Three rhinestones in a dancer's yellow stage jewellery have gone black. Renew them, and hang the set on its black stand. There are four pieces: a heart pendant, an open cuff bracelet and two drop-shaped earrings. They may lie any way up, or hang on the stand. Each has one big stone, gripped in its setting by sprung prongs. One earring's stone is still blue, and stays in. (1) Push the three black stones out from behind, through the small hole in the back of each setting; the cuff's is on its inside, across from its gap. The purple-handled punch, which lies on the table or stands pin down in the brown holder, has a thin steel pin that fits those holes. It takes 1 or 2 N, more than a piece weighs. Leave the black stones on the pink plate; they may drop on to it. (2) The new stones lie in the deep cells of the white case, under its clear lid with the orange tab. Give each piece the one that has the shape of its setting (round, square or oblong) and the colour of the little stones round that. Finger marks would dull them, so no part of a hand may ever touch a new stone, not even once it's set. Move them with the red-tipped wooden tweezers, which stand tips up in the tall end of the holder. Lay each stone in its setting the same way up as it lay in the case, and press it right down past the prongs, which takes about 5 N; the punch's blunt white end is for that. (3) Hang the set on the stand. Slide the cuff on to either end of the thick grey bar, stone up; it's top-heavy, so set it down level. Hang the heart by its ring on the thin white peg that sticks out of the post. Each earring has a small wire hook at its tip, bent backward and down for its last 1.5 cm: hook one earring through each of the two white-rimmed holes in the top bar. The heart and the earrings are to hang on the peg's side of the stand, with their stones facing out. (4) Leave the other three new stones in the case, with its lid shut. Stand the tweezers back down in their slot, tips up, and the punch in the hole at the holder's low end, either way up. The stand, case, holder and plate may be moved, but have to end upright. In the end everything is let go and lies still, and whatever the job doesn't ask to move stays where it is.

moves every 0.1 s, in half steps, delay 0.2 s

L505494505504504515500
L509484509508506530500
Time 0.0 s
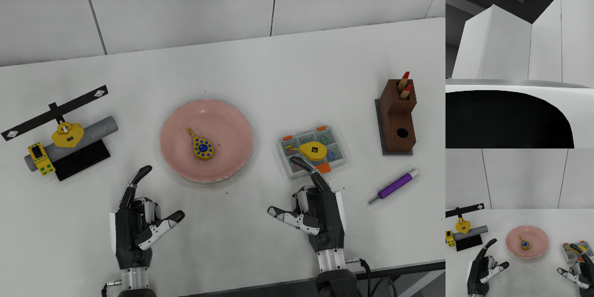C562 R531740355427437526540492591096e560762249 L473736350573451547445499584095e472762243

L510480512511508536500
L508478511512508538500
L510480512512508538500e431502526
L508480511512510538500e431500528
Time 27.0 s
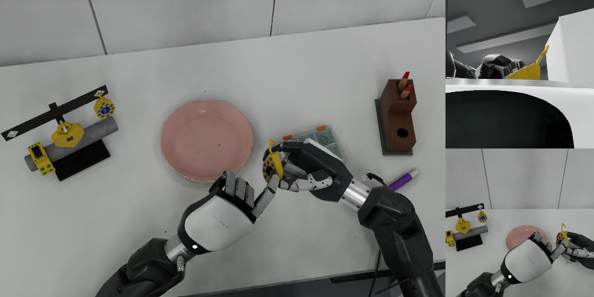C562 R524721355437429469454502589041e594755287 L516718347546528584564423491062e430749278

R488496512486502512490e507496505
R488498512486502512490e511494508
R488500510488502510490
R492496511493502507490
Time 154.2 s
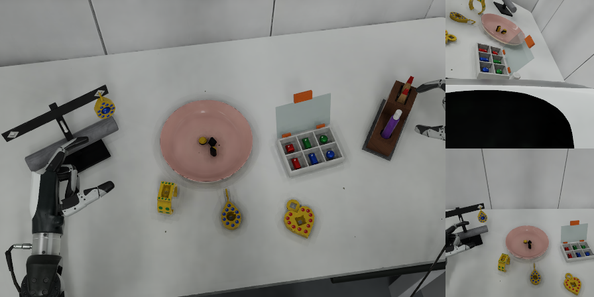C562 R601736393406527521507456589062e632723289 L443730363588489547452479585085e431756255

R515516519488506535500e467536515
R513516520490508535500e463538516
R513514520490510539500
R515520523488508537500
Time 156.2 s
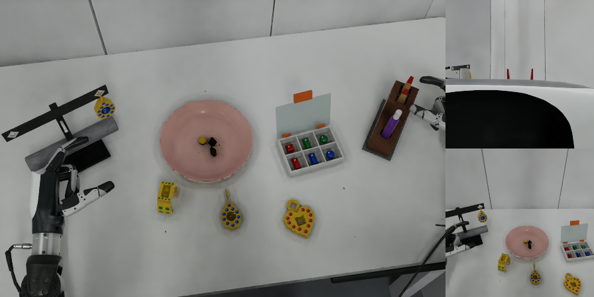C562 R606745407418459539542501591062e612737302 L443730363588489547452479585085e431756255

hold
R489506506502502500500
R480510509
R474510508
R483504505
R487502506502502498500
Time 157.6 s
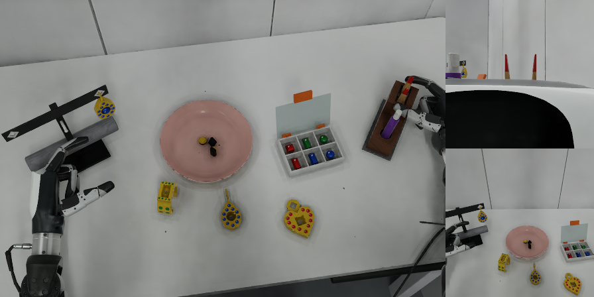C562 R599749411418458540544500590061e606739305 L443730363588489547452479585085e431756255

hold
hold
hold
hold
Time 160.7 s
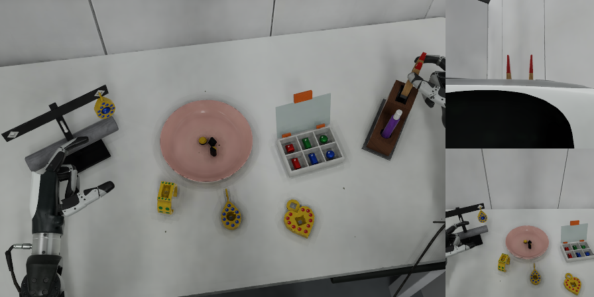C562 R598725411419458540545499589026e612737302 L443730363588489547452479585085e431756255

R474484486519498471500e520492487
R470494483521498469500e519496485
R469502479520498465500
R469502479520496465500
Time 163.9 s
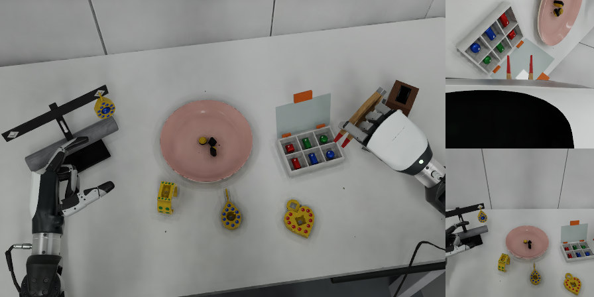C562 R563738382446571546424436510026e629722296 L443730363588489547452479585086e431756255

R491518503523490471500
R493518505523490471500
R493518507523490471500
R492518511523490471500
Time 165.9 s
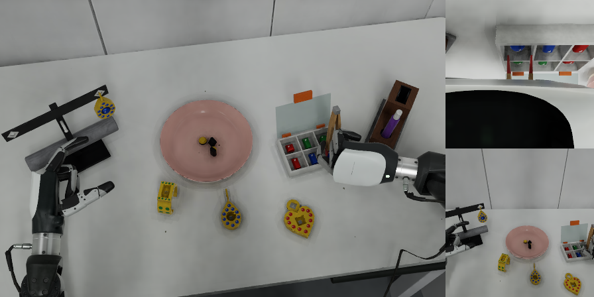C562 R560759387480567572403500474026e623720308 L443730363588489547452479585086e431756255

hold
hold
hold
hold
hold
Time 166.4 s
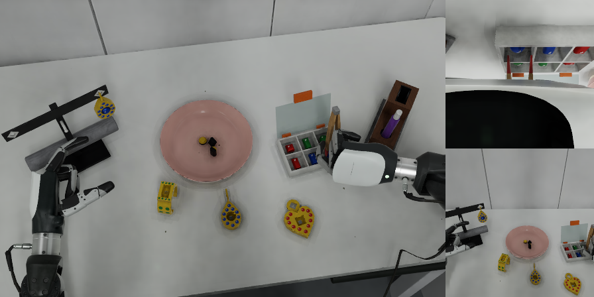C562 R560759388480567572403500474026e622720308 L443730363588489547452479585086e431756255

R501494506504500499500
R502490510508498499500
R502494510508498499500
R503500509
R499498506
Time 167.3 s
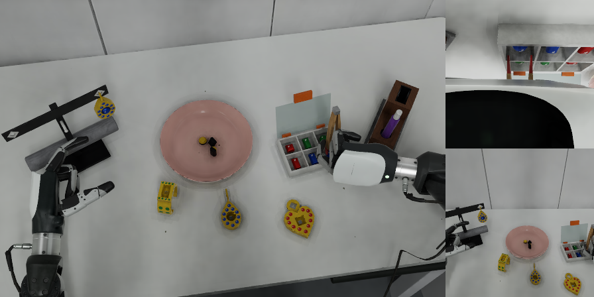C562 R560759388480564574404501473026e621721309 L443730363588489547452479585086e431756255

R500496502
R500496502
R500496502
R501498506
R503500509
R501504506
R499510504
R498514502
R498514500
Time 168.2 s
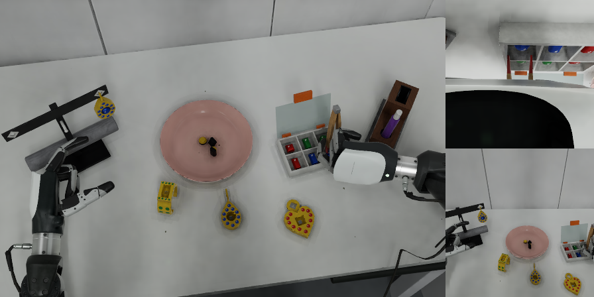C562 R560760389480564575404502473026e620721309 L443730363588489547452479585086e431756255

R500512498
R500514498
R500516500
R498514500
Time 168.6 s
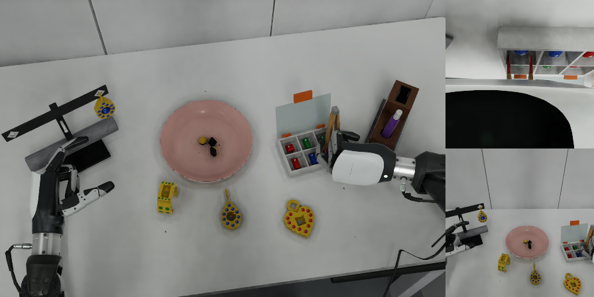C562 R560761390480563575404502473026e619722310 L443730363588489547452479585086e431756255

R498508498
R500504498
Re497510493
Re497510493
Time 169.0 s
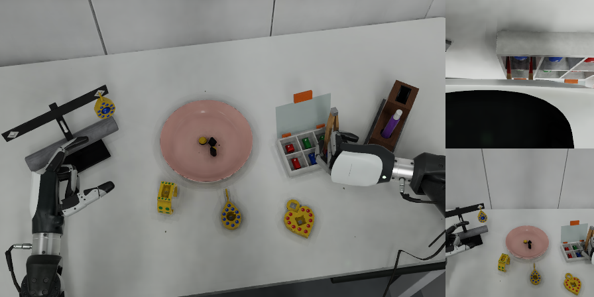C562 R560763390480563575404502473026e618723310 L443730363588489547452479585086e431756255

hold
R500504498
R501506496
R500504498
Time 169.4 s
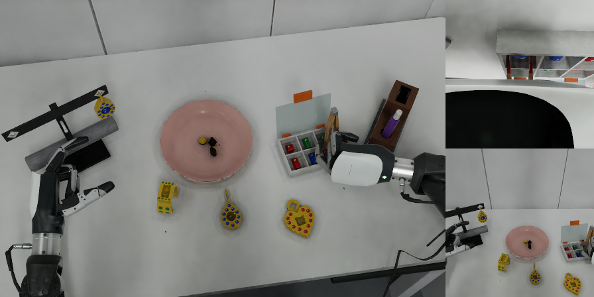C562 R560762390480562575404502473026e618724310 L443730363588489547452479585086e431756255

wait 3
R500504498
R501506496
R501506496
hold
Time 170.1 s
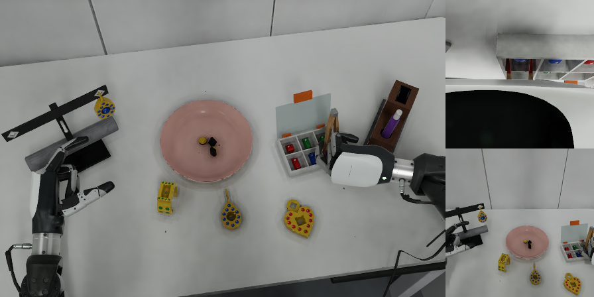C562 R560763390480563575404502473026e618725309 L443730363588489547452479585086e431756255

hold
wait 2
R500500500502500500491
R500498500502500500491
hold
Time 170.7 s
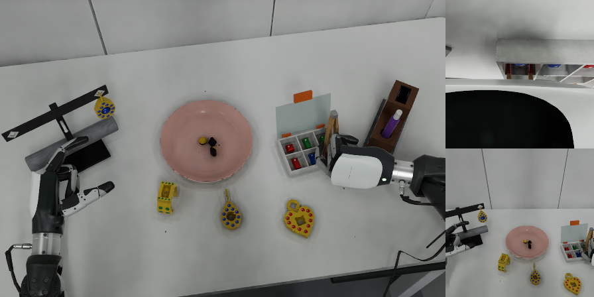C562 R560764389480563575404502473022e618725309 L443730363588489547452479585086e431756255

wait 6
R502488500
R502478500
R500470500
R502468502
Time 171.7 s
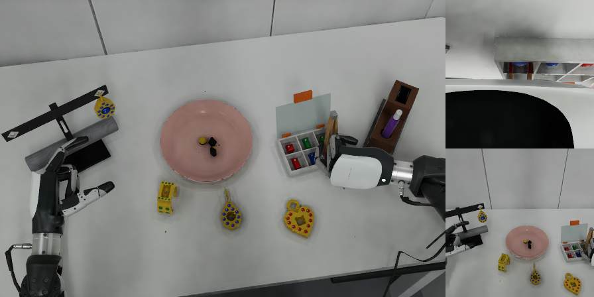C562 R559762389479562575404502472022e619724309 L443730363588489547452479585086e431756255

R494468499
R488470496500496500500
R464472482500488500500
R444476473500482500500
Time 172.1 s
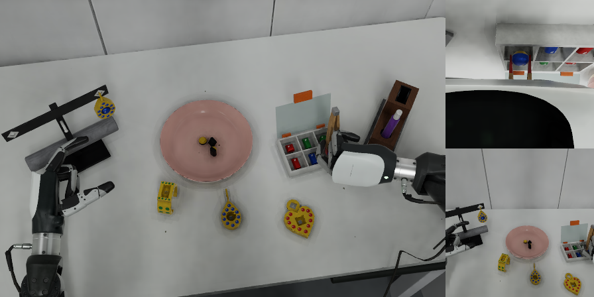C562 R559758388479563575404502472022e621722308 L443730363588489547452479585086e431756255

R449482476500484500500
R447490474500484500500
R440494466500482500500
R431494461500480502500
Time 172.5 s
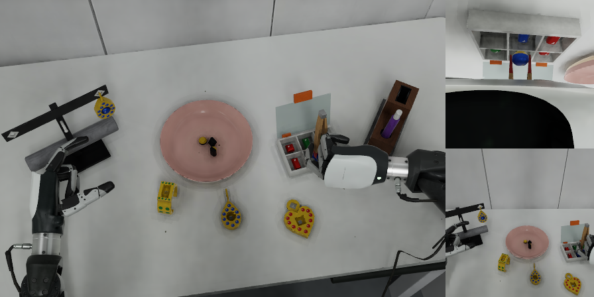C562 R550754383471562573407502462022e621721309 L443730363588489547452479585086e431756255

R429494461500480502500
R429496461500480500500e483496520
R429496461500480500500e482496522
R432496459500480502500
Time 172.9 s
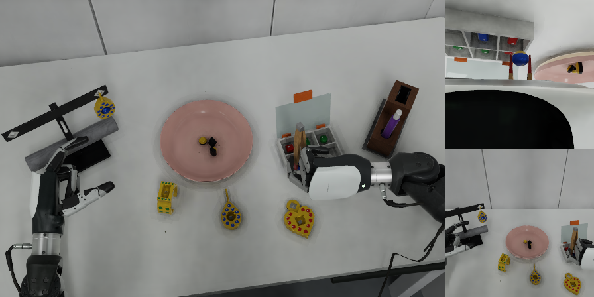C562 R538754375462562568413501450022e618722311 L443730363588489547452479585086e431756255

R432494459500482502500
R432498459500482500500
R432498459500480500500
R432498457500480500500
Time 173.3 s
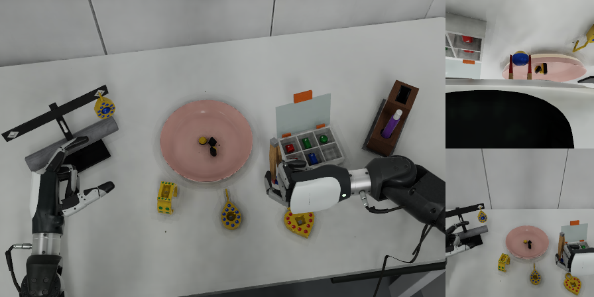C562 R525753367453562563420501440022e614723315 L443730363588489547452479585086e431756255

R432500457500482500500
R436502460498482500500
R444502467498484498500e472494526
R456500473500486498500e476490525
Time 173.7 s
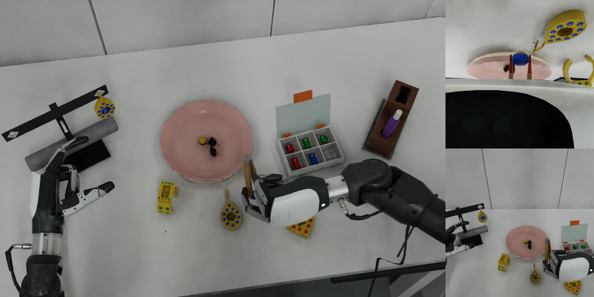C562 R513754359446562557428500431022e609724318 L443730363588489547452479585086e431756255

R465500478500490498500
R476496488500494500500
R481504491500494500500
R485508494
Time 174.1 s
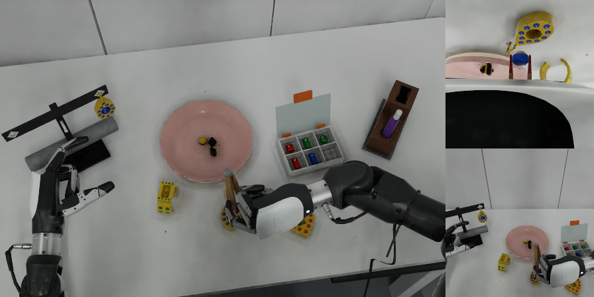C562 R506755355442562553433501426022e605724321 L443730363588489547452479585086e431756255

R487510492
R489508494500496500500
R492510497e493496509
R496514499e495494507
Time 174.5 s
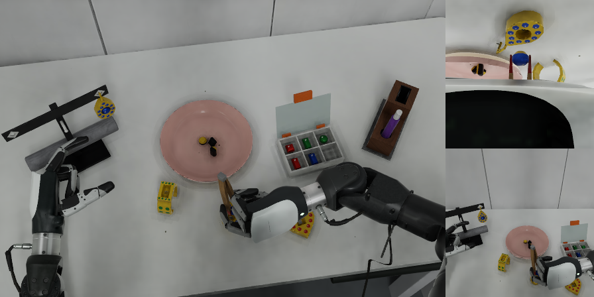C562 R504756354441562551435501424022e603725321 L443730363588489547452479585086e431756255

R498514500
R498510500
R496504499
hold
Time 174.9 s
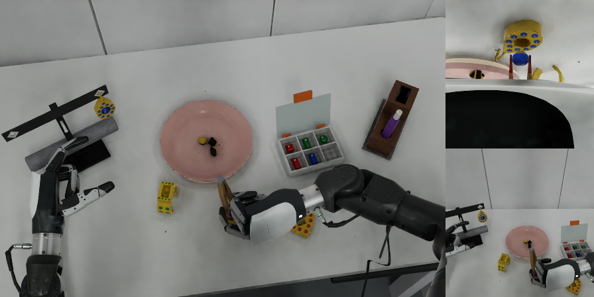C562 R504759354441563551435501424022e602725322 L443730363588489547452479585086e431756255

hold
hold
R498500498502500498500
R498502500
R500504500
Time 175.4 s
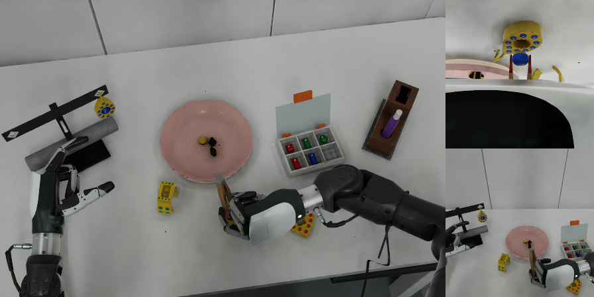C562 R504759353441563551435501424022e602725322 L443730363588489547452479585086e431756255

R500506502
R500510502
R500512500
R500512500
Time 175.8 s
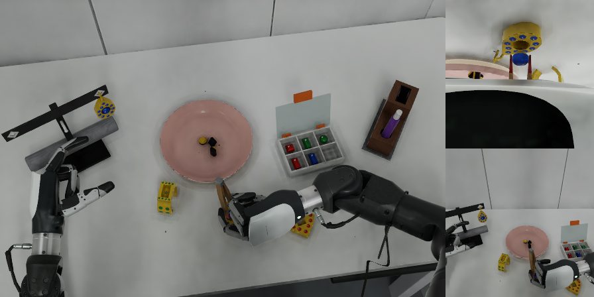C562 R503760354441562552435502424022e601725322 L443730363588489547452479585086e431756255

R500512498
R500508498
R500504498
hold
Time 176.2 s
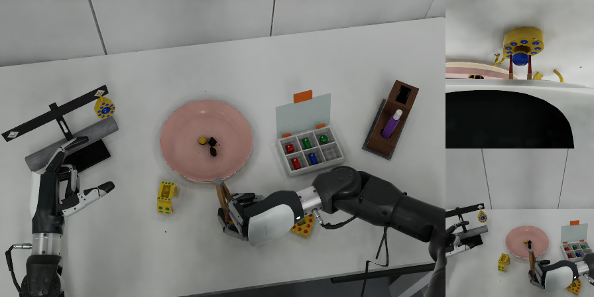C562 R503761354442562552435502424022e601726322 L443730363588489547452479585086e431756255

hold
R498502498500500500515
R498502500500500500515
R500502500500500500505
hold
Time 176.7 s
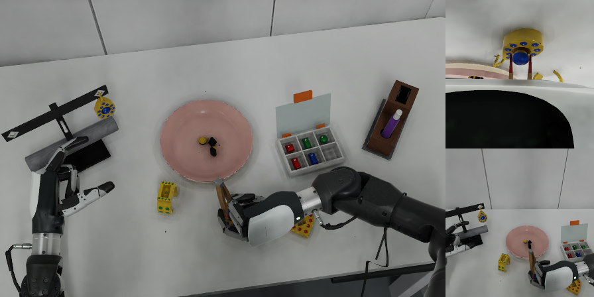C562 R503761354441562552435502424025e601726322 L443730363588489547452479585086e431756255

hold
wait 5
R500488500
R500478500
R500470502
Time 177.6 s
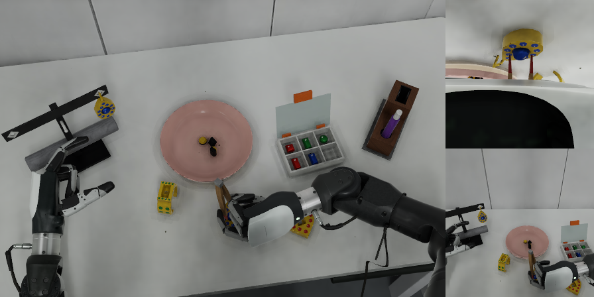C562 R503761353441562552435502424025e601726322 L443730363588489547452479585086e431756255

R503468507
R517470523504510501500
R531472535506516503500
R547482546506520503500
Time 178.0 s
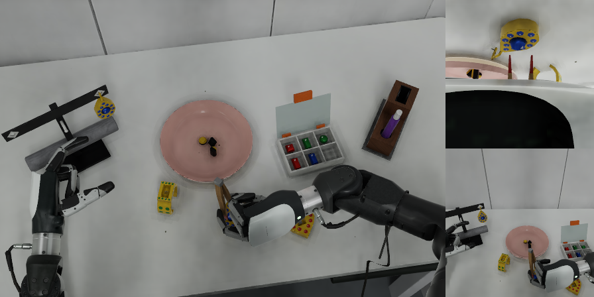C562 R504757354442562553434502425025e603724322 L443730363588489547452479585086e431756255

R556490553506524503500
R557496551506524503500
R557498551506524503500
R558500554504524503500
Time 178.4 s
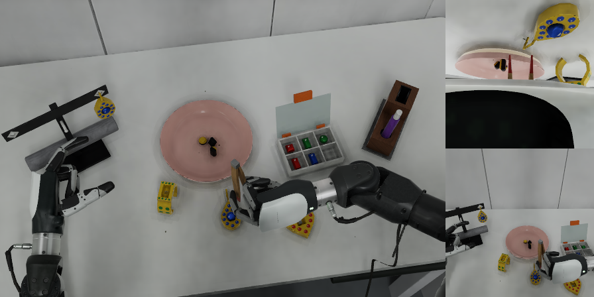C562 R513754363448558563425504434025e608722319 L443730363588489547452479585086e431756255

R560500554503524505500
R562500556501524504500
R562500556502524502500
R562500554502524500500e512516478
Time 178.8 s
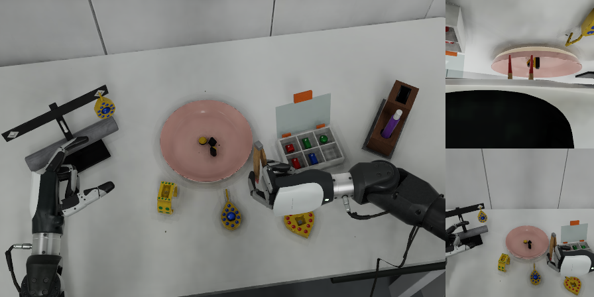C562 R523754372457555571416503446025e612723316 L443730363588489547452479585086e431756255

R562498554502522502500e507516479
R562498554499522504500
R559500552498520502500
R551496549500516500500
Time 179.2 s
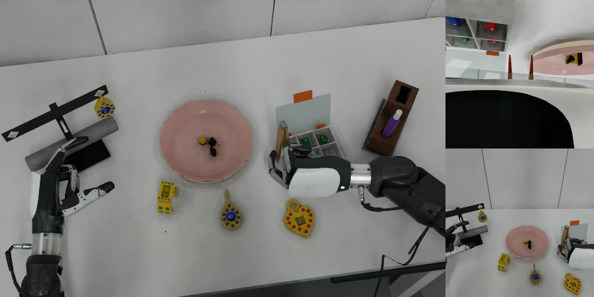C562 R535754383467554578409503459025e614724313 L443730363588489547452479585086e431756255

R546496544500514500500
R539494536500512500500e496506499
R530490531502510500500e496506499
R521492522500506502500
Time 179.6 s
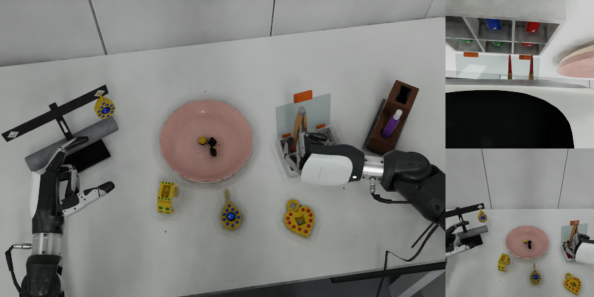C562 R544754391475554580405504468025e614724313 L443730363588489547452479585086e431756255

R512508512498504500500
R508510511
R508508511
R505504509
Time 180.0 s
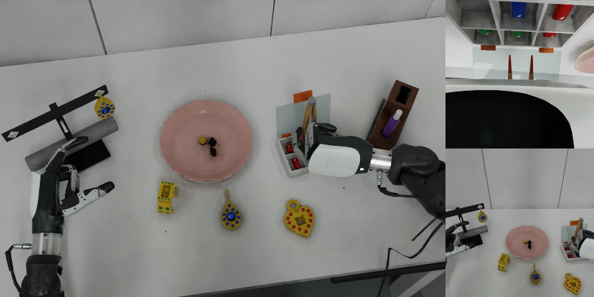C562 R548755394478554581404504471025e614725313 L443730363588489547452479585086e431756255

R501506506
R497508504e488516496
R497510504e486518496
R499508504
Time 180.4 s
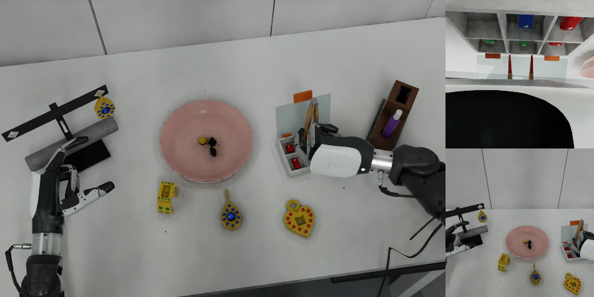C562 R548757395478554581404505471025e612726313 L443730363588489547452479585086e431756255

R502508500
hold
hold
hold
